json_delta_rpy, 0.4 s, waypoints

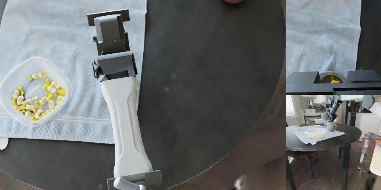R 600 -58 99, 61 -8 -79, -11 -99 1, 10. Camera 162 -10 1003, 35 -9 -93, -26 -97 0

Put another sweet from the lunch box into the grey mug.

{"arm": {"position": {"x": 3.0, "y": 5.7, "z": -15.6}, "rotation": {"roll": 0.8, "pitch": 0.2, "yaw": 1.1}, "grip": 0.00}}
